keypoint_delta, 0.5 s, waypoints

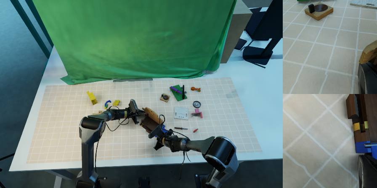R 87 1012 364, -25 87 43, 69 -15 71, 0. L -9 1002 529, 82 48 30, 32 5 -95, 0. Camera 1027, -2 83 56, 100 2 0

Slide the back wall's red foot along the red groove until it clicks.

R500500500 L512502489503496500503496500
